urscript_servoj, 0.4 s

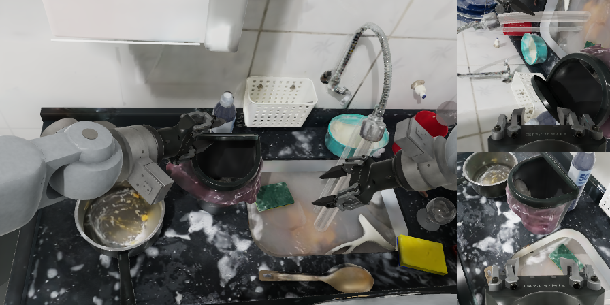R joints -108 -38 50 131 90 -19 -4, 355 -114 207, 25 49 -84, 89 -46 0, 61. L joints 126 15 -64 -126 9 0 6, 453 91 262, 52 -70 -49, -30 39 -87, 50. Camera 22 191 853, 54 -17 -83, -9 -99 14
servoj([-1.8925, -0.6651, 0.8806, 2.2872, 1.5719, -0.3369, -0.0699]) # right
rq_move(102) # right
servoj([2.2078, 0.2604, -1.1253, -2.2045, 0.1595, -0.0042, 0.1057]) # left
rq_move(129) # left

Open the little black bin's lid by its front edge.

rq_move(105) # right
servoj([2.2606, 0.3602, -1.1725, -2.0497, 0.1259, -0.1117, -0.0147]) # left
rq_move(130) # left
